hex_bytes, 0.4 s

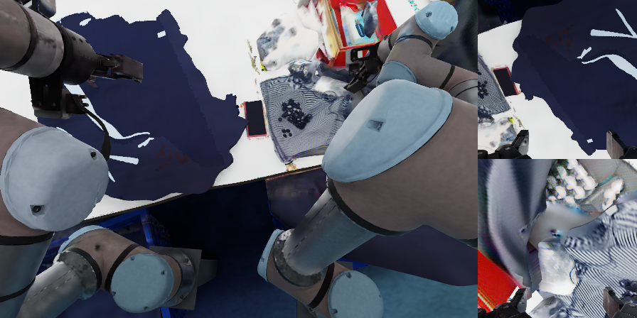R 351 665 554, -15 93 32, -51 20 -83, 87. L -250 379 333, 7 87 49, -99 2 10, 88. Camera 819, -3 93 38, 100 3 0

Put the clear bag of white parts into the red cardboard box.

7DF825B0281D80A853000800800800800800800000
